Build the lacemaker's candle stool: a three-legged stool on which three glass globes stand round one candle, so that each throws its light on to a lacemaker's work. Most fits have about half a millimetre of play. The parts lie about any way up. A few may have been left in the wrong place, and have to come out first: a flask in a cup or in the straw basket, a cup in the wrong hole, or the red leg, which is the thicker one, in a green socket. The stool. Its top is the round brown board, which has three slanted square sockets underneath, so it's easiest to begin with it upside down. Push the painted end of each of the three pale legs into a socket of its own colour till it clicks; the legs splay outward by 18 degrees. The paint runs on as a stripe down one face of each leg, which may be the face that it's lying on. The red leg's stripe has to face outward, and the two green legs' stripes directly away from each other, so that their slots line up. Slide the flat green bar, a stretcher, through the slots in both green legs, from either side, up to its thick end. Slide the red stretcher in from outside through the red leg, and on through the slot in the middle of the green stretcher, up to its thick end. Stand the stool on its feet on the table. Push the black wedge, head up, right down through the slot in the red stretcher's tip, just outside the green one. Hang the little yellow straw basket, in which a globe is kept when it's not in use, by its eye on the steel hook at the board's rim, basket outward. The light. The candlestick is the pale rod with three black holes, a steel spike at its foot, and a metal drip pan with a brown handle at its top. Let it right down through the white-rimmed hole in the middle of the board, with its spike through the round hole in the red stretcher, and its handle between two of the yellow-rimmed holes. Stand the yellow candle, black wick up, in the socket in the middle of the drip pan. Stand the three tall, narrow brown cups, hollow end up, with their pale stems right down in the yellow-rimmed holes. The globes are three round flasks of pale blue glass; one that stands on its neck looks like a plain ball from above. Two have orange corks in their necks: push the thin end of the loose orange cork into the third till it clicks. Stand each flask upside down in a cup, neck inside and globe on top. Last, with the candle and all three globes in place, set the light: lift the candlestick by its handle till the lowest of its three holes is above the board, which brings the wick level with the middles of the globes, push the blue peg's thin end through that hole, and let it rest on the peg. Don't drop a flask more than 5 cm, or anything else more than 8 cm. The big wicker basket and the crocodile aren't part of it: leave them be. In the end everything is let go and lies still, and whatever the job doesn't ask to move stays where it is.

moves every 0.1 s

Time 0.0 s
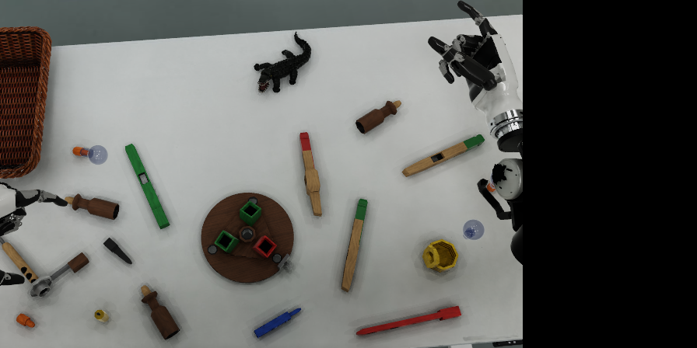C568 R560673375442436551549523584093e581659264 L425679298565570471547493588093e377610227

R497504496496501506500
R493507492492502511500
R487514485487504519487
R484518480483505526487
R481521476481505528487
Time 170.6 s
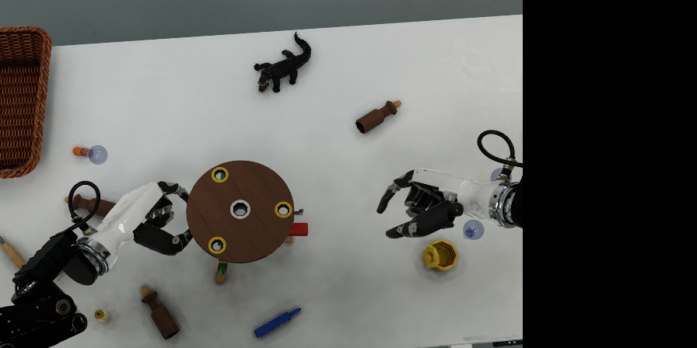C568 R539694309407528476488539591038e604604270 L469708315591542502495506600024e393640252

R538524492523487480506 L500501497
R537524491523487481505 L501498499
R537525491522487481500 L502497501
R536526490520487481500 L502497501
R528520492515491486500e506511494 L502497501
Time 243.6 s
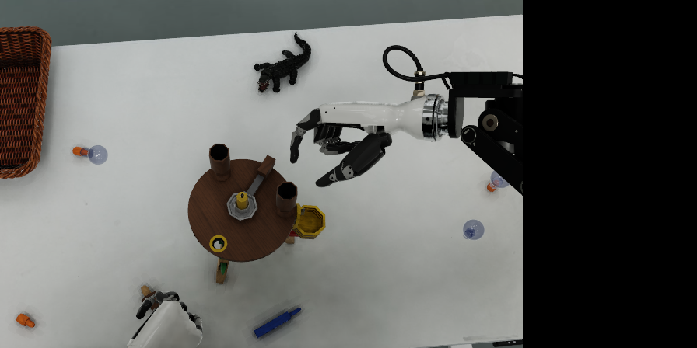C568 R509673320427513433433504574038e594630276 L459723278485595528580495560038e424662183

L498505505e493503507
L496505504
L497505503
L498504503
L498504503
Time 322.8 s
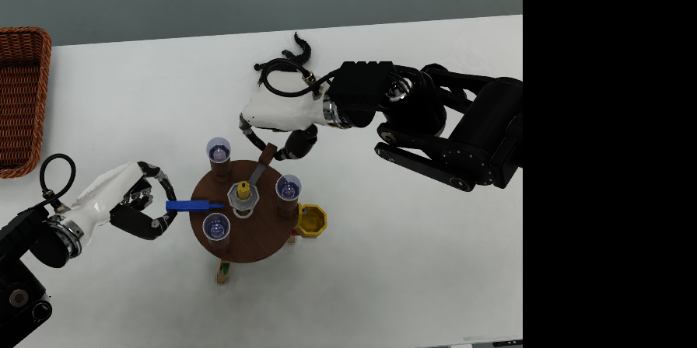C568 R496681331469582452415499552012e574607289 L465692316588548500495509600009e387642239

R498498501 L507500499498500501494
R498498501 L507500498
R498498501 L507499498498500500494
R498498501 L505500499
R499498501 L505499499
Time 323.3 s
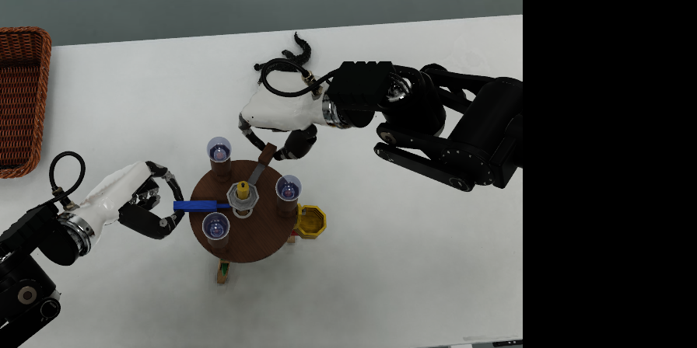C568 R496681331469582452415499552012e574607289 L467692316587549499494512599009e388643241

R499498501 L504500499
L505500499
L505500499
L504499499
L503500500
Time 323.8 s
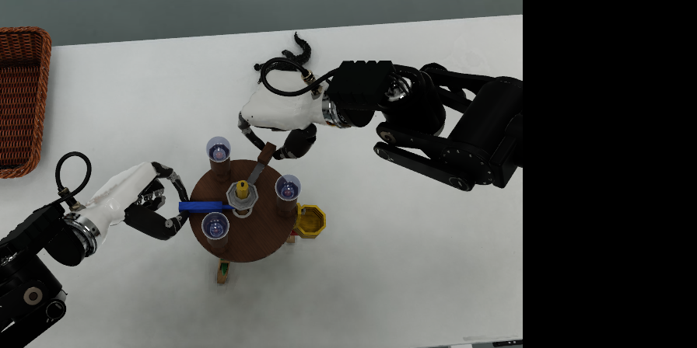C568 R496681331469582452415499552012e574607289 L469692315587549499495512599009e389643242

L504500500e500496506
L504500500e500496506
L502499500
L503500499
L504500499
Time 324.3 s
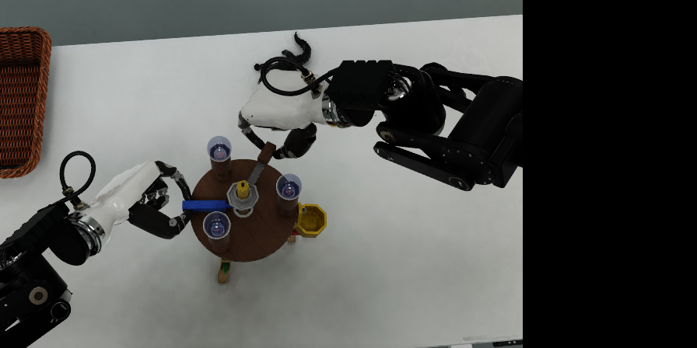C568 R496681331469582452415499552012e574607289 L470692316587549499494512599009e389642243

L504500499
L503501499
L502501499
L501501498
L500501498
L500501499
hold
L500502499
L500502499
L500501499
L499501499
L499501499
L500502499
L500502499
L501501499
L503501499
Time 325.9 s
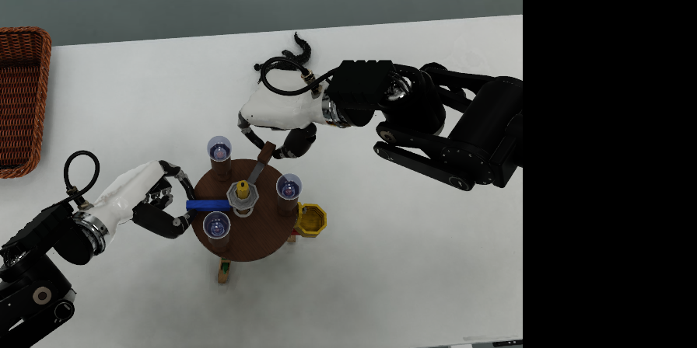C568 R496681331469582452415498552012e574607289 L472691316587549499495511599009e390643244

L504501499
L504501499
L503501499
L503501499
L504501499
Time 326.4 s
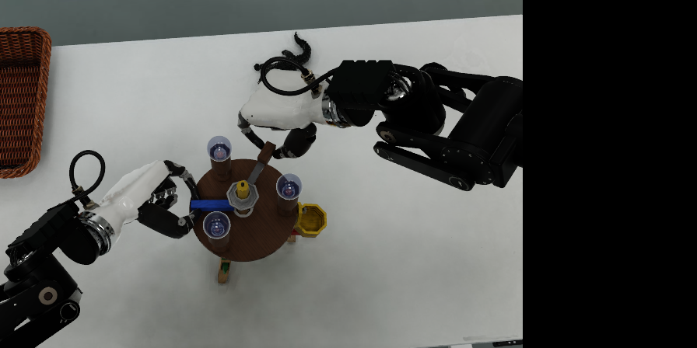C568 R496681331469582452415498552012e574607289 L473691316587549499495512599009e390643245

L504501498e501496506
L504501498e500495507
hold
hold
hold
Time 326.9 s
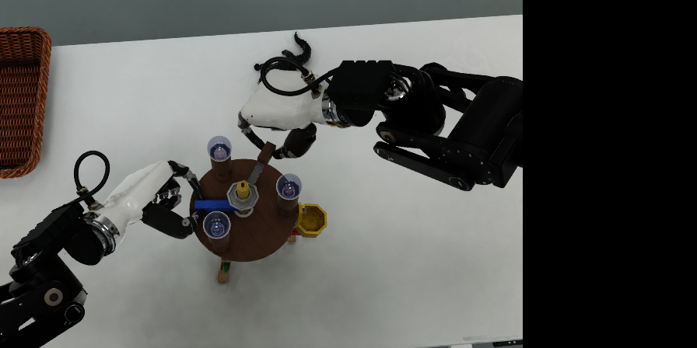C568 R496681331469582452415498552012e574607289 L474691316587549499495511599009e391642246

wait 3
R500502500 L501502499
R500503500 L501503499
R500504500 L500504500
R500504500 L500504500
R500503500 L500503500
hold
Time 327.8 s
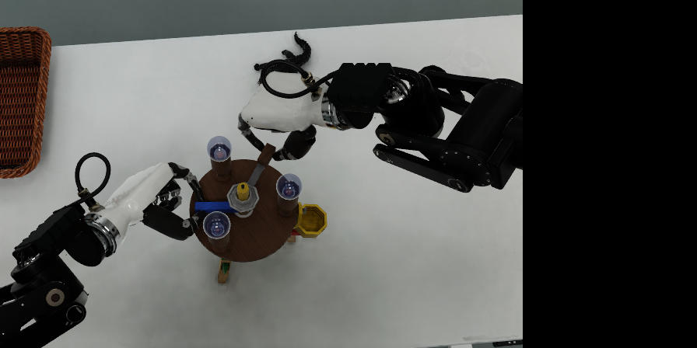C568 R496682331469582452415498552012e574608289 L474693315587549499495512599009e391643246

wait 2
R501500500500500499514 L500500500500500500514
R501500500500500499509 L500500499500500500510
R501499500500500500516 L500500499500500500516
R502500499500500500515 L499499500500500500514
R502500499499500500508 L498499500500499501508
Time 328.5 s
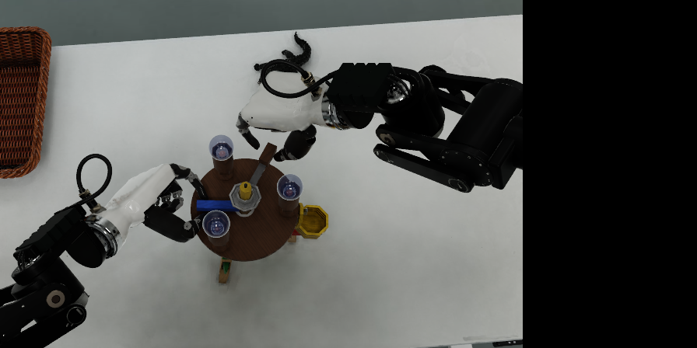C568 R496682331469582452415498552025e574607289 L475692315587549498495512599021e391642246

R502499500 L496499500
R502493500 L492494501e494489501
R502486499 L488489502e491484500
R508482498 L476482505
R514481498 L468480504
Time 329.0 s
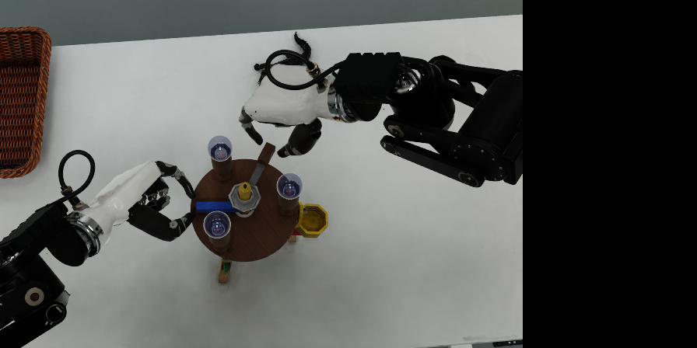C568 R498676330469582451415499552025e577605287 L469688314587549498495513599022e387637244

R529493497 L453489504
R541505495 L444496504
R553517493 L437504505
R557521492 L437506506
R558523492 L449505505
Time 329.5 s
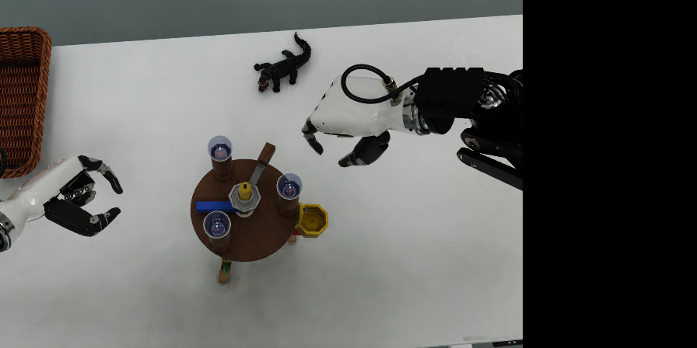C568 R520680327469582452414498551025e591604281 L444687316587549498496512599022e380626235

R555522492 L462503504
R543518493e523509484 L481501502
R532513495e516508487 L492500502
R516507497 L498498502
R506503499 L498498502
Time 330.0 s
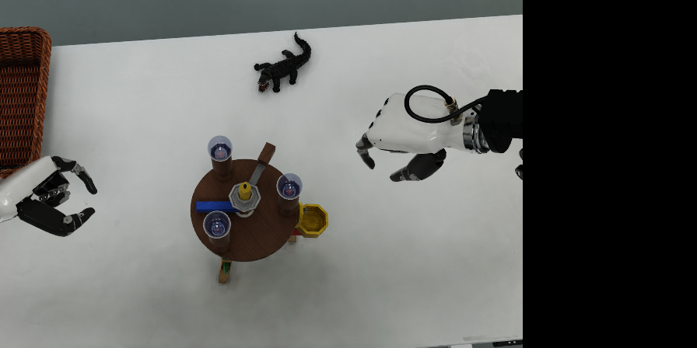C568 R536687325469582452415498552025e599606275 L437688316587549499495512599022e379625233

L498498502
L498498502
L498498502
L499499501
hold
hold
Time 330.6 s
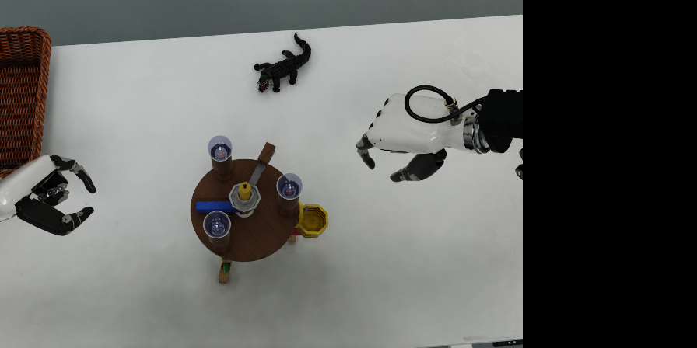C568 R536687325469582452415498552025e599606275 L437688316587549499494512599022e379624233

hold
hold
hold
hold
hold
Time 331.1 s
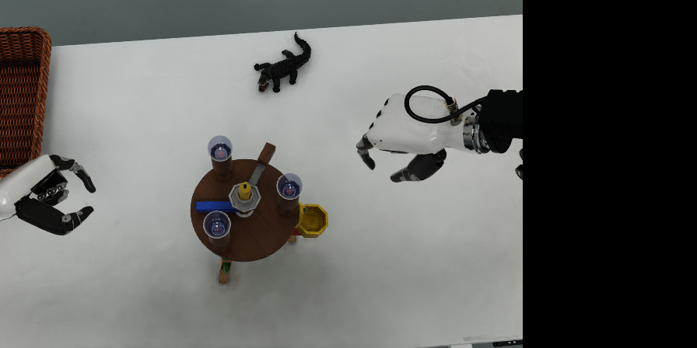C568 R536687325469582451415499552025e599606275 L437687316587549499494512599023e379624233

hold
hold
hold
hold
hold
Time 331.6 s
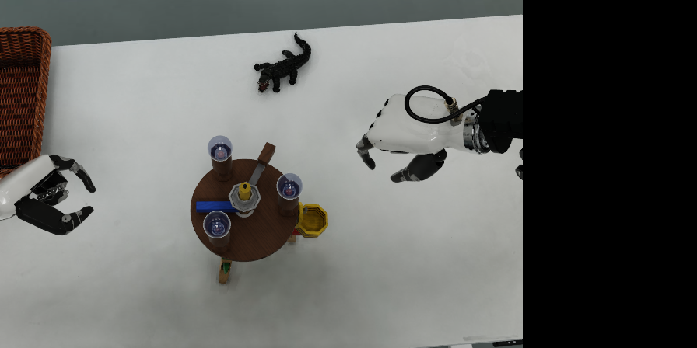C568 R536687325469582451415499552025e599606275 L437687316587549499494512599023e379624233

done
